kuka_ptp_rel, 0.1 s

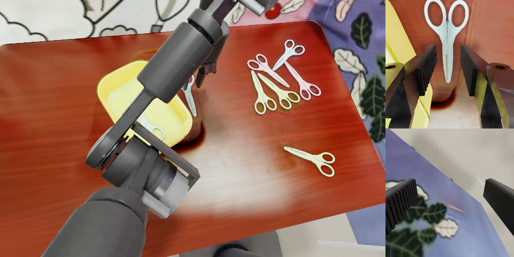R joints -52 68 95 -104 27 144 49, 457 -419 150, -3 3 -100, -71 -70 0, 74. L joints -132 -100 132 -77 -20 117 -57, 543 199 57, -1 8 -100, 17 -98 -8, 29. Camera 197 277 641, 35 -11 -93, -11 -99 8

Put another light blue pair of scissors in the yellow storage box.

L: PTP_REL {A1 0.35, A2 0.10, A3 0.21, A4 0.34, A5 0.20, A6 -0.82, A7 0.05}
L: GRIP(30.6)
